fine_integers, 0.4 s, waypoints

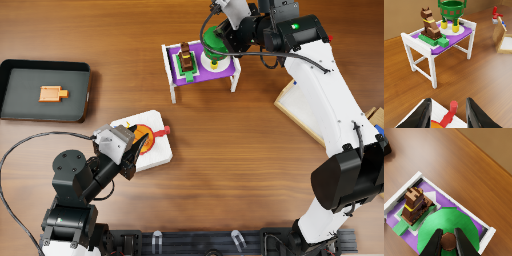R 465 -46 258, 47 55 -69, 77 -64 1, 13. L 239 140 200, 76 -58 -30, -61 -79 -1, 31. Camera 29 22 903, 30 0 -95, -1 -100 0
46514,-4608,25838,-23676,-11171,-10244,1268,23936,14037,20018,21494,-7312,15779,3120

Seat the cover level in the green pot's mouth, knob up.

45967,-4880,24990,-23792,-11156,-9997,43,23927,14021,20016,21494,-7313,15779,3000
